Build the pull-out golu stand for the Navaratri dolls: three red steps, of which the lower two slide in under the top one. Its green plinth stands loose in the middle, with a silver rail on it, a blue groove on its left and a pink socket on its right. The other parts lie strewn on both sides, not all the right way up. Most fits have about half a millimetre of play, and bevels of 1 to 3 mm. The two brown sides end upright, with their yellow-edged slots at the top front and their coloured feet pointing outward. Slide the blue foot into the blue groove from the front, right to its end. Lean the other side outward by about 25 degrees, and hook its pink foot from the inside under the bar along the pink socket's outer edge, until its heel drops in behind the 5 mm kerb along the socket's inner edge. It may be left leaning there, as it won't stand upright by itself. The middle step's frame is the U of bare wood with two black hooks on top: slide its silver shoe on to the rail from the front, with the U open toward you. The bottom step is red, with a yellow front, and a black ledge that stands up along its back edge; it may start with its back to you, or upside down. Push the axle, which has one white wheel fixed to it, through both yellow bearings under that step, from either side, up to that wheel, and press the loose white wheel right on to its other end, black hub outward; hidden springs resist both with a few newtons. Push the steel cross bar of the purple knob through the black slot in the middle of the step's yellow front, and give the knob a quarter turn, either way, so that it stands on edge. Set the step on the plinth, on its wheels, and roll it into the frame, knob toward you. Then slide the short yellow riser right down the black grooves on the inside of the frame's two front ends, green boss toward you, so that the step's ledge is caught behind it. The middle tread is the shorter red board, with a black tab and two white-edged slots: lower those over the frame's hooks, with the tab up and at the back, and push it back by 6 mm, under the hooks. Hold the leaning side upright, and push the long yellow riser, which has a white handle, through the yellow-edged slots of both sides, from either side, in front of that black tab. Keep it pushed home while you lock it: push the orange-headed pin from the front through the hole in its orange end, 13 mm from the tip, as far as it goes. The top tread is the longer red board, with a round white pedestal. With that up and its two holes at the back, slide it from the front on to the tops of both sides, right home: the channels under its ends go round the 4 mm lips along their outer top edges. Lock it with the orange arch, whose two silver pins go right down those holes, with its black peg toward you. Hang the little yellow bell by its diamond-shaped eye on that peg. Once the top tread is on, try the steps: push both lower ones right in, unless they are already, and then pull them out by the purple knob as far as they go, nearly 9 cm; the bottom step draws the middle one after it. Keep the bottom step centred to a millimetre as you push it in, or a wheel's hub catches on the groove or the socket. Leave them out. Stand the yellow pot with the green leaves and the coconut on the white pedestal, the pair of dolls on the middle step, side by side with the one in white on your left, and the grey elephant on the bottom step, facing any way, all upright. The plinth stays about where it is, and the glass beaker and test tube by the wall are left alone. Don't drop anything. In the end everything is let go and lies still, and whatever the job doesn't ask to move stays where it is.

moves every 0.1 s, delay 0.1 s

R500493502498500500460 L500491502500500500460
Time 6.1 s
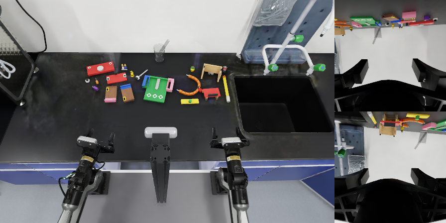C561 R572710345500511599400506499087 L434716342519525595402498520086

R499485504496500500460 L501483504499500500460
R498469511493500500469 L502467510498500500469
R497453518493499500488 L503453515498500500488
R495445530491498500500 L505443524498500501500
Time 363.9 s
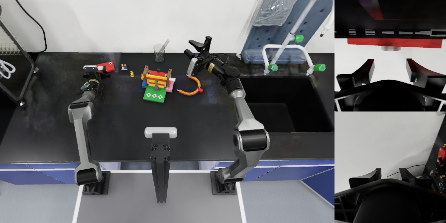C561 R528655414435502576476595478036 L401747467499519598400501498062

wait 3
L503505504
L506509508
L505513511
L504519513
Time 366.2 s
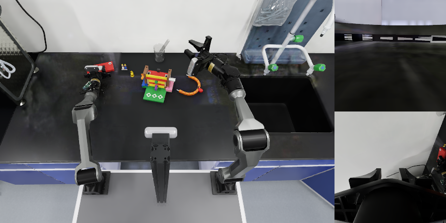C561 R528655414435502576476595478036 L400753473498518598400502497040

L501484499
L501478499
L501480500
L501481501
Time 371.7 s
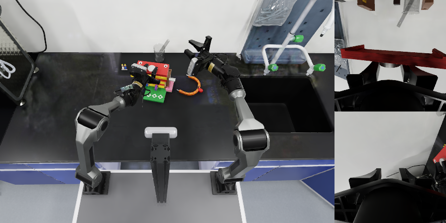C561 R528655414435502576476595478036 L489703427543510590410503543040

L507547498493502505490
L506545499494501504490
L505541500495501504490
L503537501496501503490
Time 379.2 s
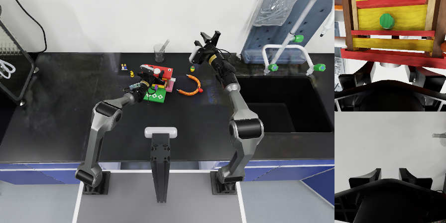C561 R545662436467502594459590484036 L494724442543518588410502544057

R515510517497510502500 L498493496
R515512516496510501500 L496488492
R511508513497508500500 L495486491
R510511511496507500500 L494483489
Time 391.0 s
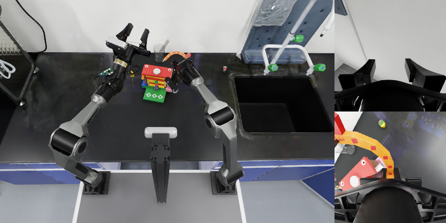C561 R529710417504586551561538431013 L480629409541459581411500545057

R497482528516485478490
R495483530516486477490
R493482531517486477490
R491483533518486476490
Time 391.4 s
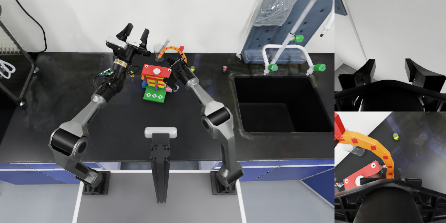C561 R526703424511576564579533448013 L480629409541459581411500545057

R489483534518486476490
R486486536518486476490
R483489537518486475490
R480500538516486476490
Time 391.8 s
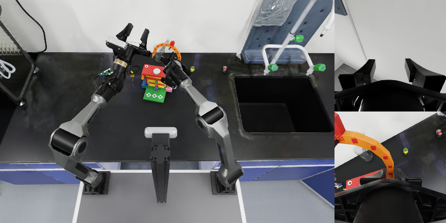C561 R520700432514564575590523464013 L480629409541459581411500545057

R479509538515486477490
R484509531513489481490
R490511526510492484490
R495508522509494487490
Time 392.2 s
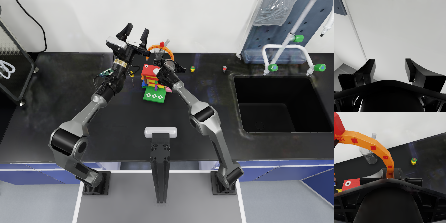C561 R514708440514557581596511475013 L480629409541459581411500545057

R497504519508495489490
R499503516508496490490
R500501514507497491490
R500500512507497492490
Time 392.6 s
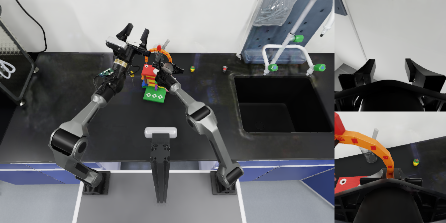C561 R513713443515555582597507477013 L480629409541459581411500545057

R500498511507497493490
R500497510507497493490
R501498509506497493490
R502501508506497492490
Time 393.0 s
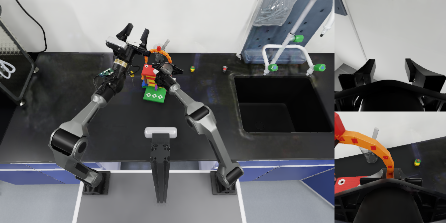C561 R512715444515554583597508477013 L480629409541459581411500545057

R502503507505497492490
R502500508506497492490
R501497507506497493490
R501494507506497493490
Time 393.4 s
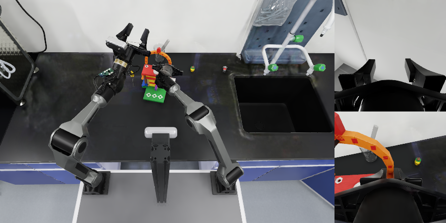C561 R513718444515554583597508477013 L480629409541459581411500545057

R502493507505497493490
R502492507505497492490
R502492507505497492490
R502493506505497493490
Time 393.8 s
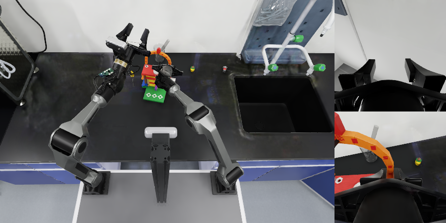C561 R512718444515553583597507478013 L480629409541459581411500545057

R502493505504498494490
R502495503503499496490
R502497501
hold
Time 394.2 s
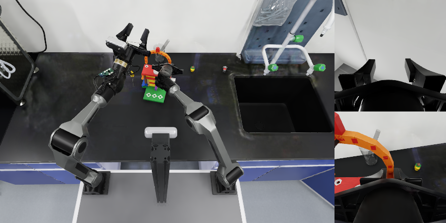C561 R513716446516549586598503480013 L480629409541459581411500545057

hold
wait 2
R500504500499500500490
R500507499499499499490
R500506499
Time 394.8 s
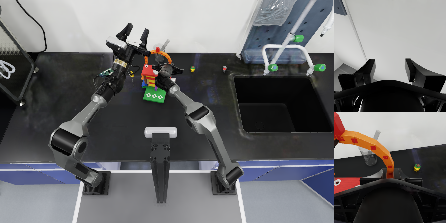C561 R513716445516549586598502481013 L480629409541459581411500545057

R500504500
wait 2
R500500500
R500502500
R500505501
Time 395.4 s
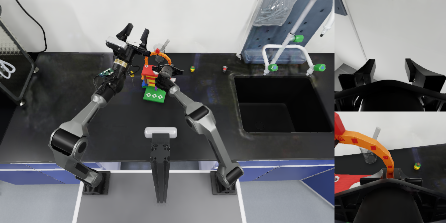C561 R513718445516550585598501481013 L480629409541459581411500545057

R500506501
R500508500
R500510500
R500513500
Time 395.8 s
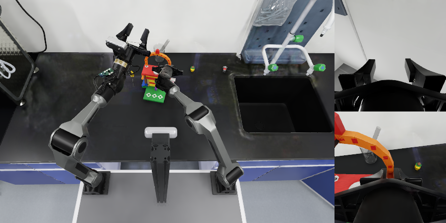C561 R513719445515549586598502482013 L480629409541459581411500545057

R500514501
R501515500
R502514499498501499490
R502513499497501499490
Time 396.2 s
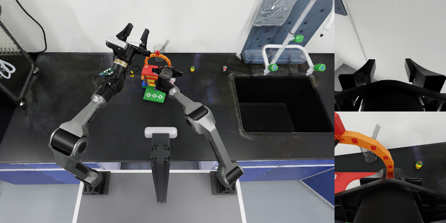C561 R513722446515549586598503481013 L480629409541459581411500545057

R502512499497501499490
R502510499497501499490
R502510499
R501505499499501499490
R501500500500500500490
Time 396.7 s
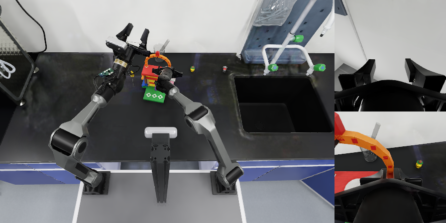C561 R512722446515549586598502482013 L480629409541459581411500545057

hold
R501502500
R501502500
R501502500
R501502500
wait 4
R501501500499501500518 L501506508498500501482
R501501500499501500518 L502512516497500503482
R501501500499501500514 L503522526495500504491
L504530534494500506500
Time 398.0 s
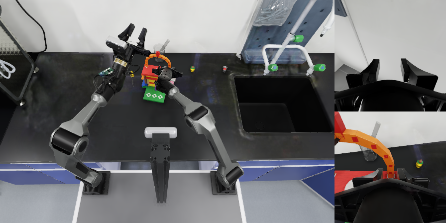C561 R512723445515550585598502482029 L479631412542461582411498545040

R501498500 L504531533494500506500
R502497500 L502531532494500506500
R501498500 L500531530494501505500
L499530530494501505500
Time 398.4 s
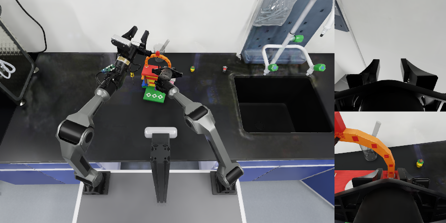C561 R512723446515550585598502482030 L480643423545470584411494545040

L499521521495501503500
R501496495 L497521520495500503500
R501493491 L495523520495500503500
R500490487501501500500 L493527523495500503500
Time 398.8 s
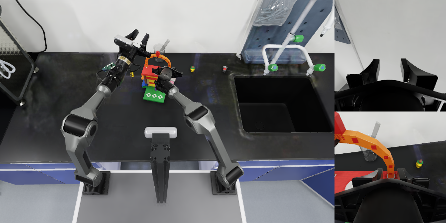C561 R513723445515550585598502481030 L479654430547478586412493546040

R499490489 L494520518496500502500
R499488487 L493520517496499502500
R501487485500501500500 L491520517495499502500
R503485482 L489524519495499503500
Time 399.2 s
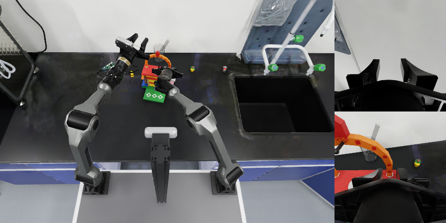C561 R513719441516550585598503480030 L477665437547486587412491547040

R502488486 L491518515496499501500
R511485487500503500500 L490519514495499501500
R520482488500504500500 L489520514495499502500
R528478487499505500500 L487524516494499502500
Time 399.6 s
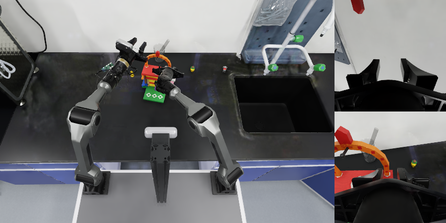C561 R515713437517550585598503479030 L474676442548495588412491547040

R524482490500505500500 L488517512496499501500
R527483493500504501500 L487518512495499501500
R529484494500504501500 L486519512495498501500
R532482494501503501500 L485523513494498501500
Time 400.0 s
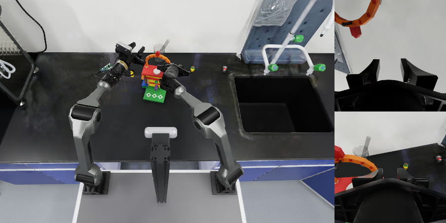C561 R523705435521549585596505474030 L471687446548503588413491548040

R525486496 L487515510496498500500
R526487496501502500500 L486517510495498501500
R527487496501502500500 L484518511495498501500
R532486495501503500500 L482522512494498501500
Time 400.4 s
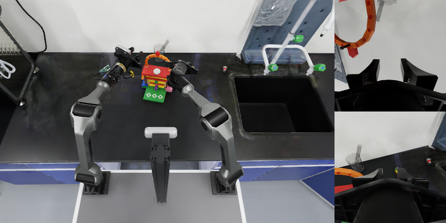C561 R533698433524548585595507469030 L467698449548512587413492549040

R524490497 L485515509496497500500
R524491495501502499500 L485516508495497500500
R526491493501502499500 L484518509495497500500
R531490492501502500500 L482522510494497501500
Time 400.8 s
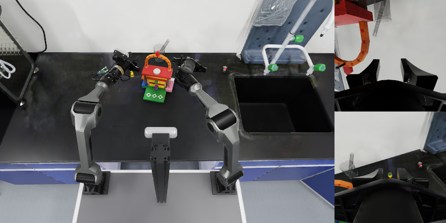C561 R543691430528546584593509465030 L463709451547520586413493549040

R525492496 L485515508496497500500
R525492494501502500500 L485514507496497500500
R526493491501502499500 L486514507496497500500
R530492488501502499500 L486518507495497500500
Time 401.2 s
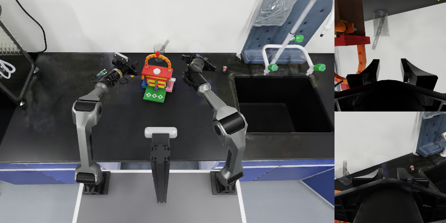C561 R553684427531544584591511461030 L459720453547527584413495550040

R522497493 L488509506497497499500
R521498491500501499500 L488508506497497499500
R522500489499502498500 L488507507498497500500
R523500488499502498500 L487507507498497500500
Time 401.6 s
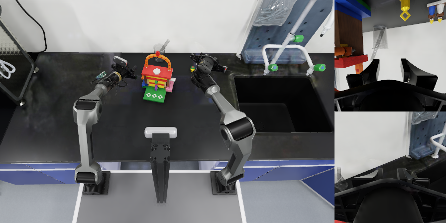C561 R562679422534542584589513457030 L456730453546534582413498550040

R515504494 L490499506499497499500
R512507495 L491494505500496499500
R510509495498500498500 L493490506501496499500
R510509495 L493489506502496499500
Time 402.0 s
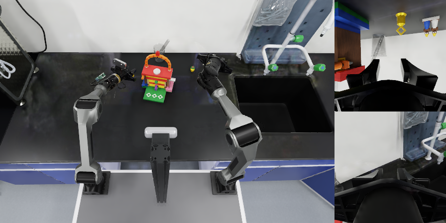C561 R568675418537541584588513455030 L455735453546537581413499550040

R508509497498500499500 L493490506502496499500
R506510499 L493489506501497499500
R502512502 L493486506502496499500
R501514503497499499500 L494483506502496498500
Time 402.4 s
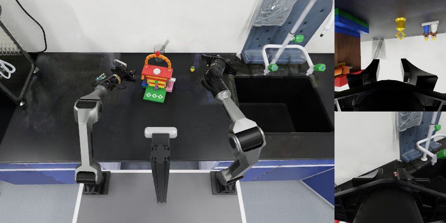C561 R572673415539540583587513453030 L454737454546538580413499550040

R500514502497499499500 L495483505503496499500
R501514502 L495482505503496499500
R502514501 L495483505503496499500
R502514502497499499500 L495484505502497499500
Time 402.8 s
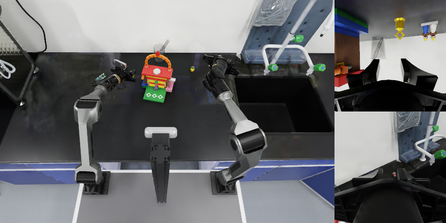C561 R574672413539539583587514453030 L454737454545538581413500549040

R499515504497499499500 L495486504502498499500
R497516506497499499500 L497489502
R496517507497498499500 L499494500
R496517507497498499500
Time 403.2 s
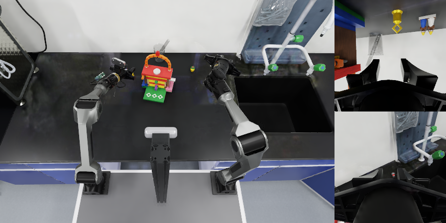C561 R575671413540539583587514452030 L453733455544536582412499547040

R496517507497498499500
R496517508497499499500
R496514507498499499500
R497511506
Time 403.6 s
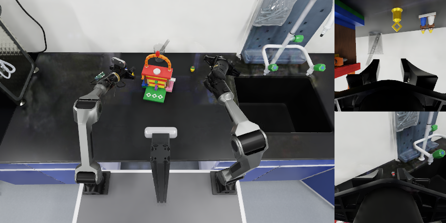C561 R575673413539540583587513452030 L453733455544535583412499547040

R498507504
R499503502
hold
hold
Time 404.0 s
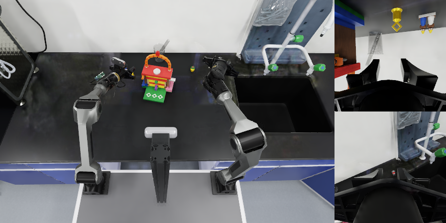C561 R574676414539541583587512453030 L453733455544535583412499547040

hold
L498509501498500501500
L496516502497499501500
L494529504495499501500
L492541506494500502500
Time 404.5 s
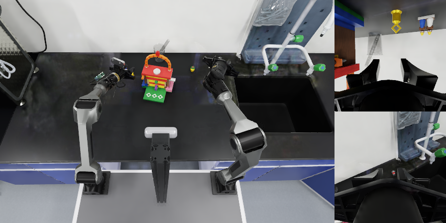C561 R574676414539541583587512453030 L452735455543537582411501546040

L495543506494500502500
L497539506495500503500
L504530507498499502500
L508523509500497501500
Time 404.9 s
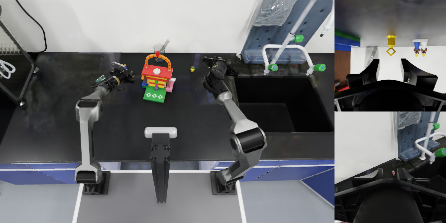C561 R574676414539541583587512453030 L450747457542542581411503545040

L510520510
L513519511500500502500
L512516510
L510515509
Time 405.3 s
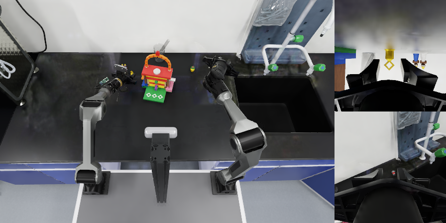C561 R574676414539541583587512453030 L451754460539543582409502542040

L510512506
L509510505
L509506503
L508502501
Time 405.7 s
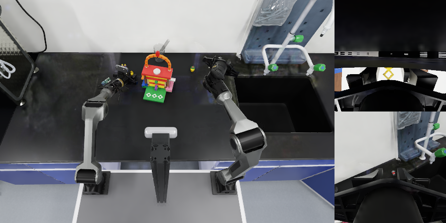C561 R574676414539541583587512453030 L452757462539543582409503542040

L505503500
L503503500
L503503500501502501460
L503502500501501501460
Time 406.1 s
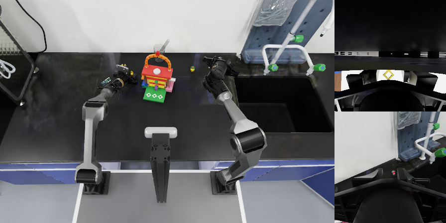C561 R574676414539541583587512453030 L452757462539543582409502542024

L503503500501501501476
L503505499500501502484
L503504499500502502484
L503505499499502502484
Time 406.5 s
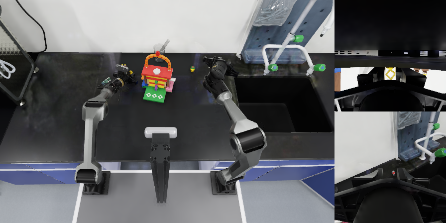C561 R574676414539541583587512453030 L452757463539542582409502542017

L503497498
L502490497
L501484498
L500478500
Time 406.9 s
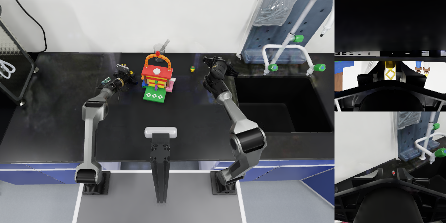C561 R574676414539541583587512453030 L452757462540544581410502543017

L500479501
L500483502
L499488502
L499490502
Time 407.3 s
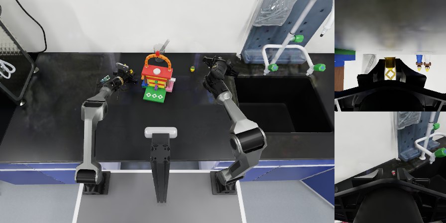C561 R574676414539541583587512453030 L453754462540544580410502544017

L499490502
L499490502
L499490502
L500493501
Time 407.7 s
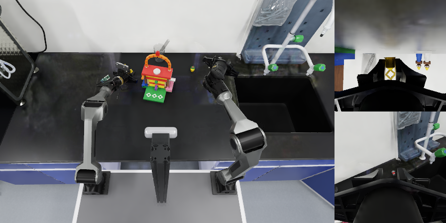C561 R574676414539541583587512453030 L452752462540544581410502543017

L500496501
hold
hold
hold
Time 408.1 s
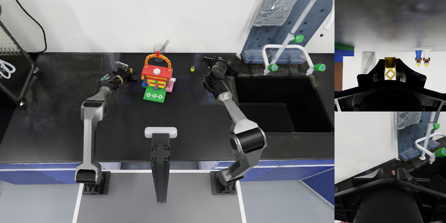C561 R574676414539541583587512453030 L452752462539543581410501543017

R507500500500501500500 L505491499
R514499500500503500500 L508483497501500500490
R525499499500506500500 L510470493502500500490
R531498499500507500500 L509464489502499500490
R528498498500507500500 L506470490
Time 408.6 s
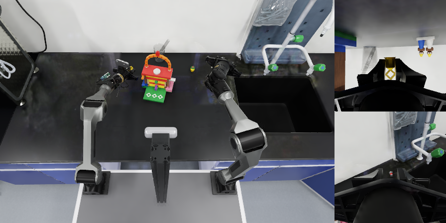C561 R580676414543541581585512449030 L455743461539542582410500543017

R525498498500506500500 L503471487501498501490
R523498498500505500500 L500471483
R523498498500505500500 L499471481
R519498498500504500500 L497471477499498501490
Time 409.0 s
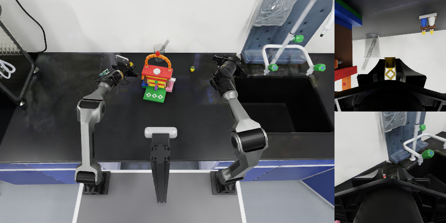C561 R588676413548541578581512443030 L455730457538540584409498542017

R515498498500503500500 L495474472498497502490
R512498499500503500500 L494477469497497503490
R508499499 L495489479497498503490
R505499499 L494495476496497503490
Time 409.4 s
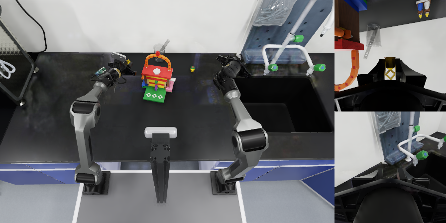C561 R592676413551541576580512440030 L454717449535540585408497539017

R503498500 L492499470494496504490
R503499500 L489500462493496505490
R503498500 L492503474495497504490
R503499500 L500505474495495504490
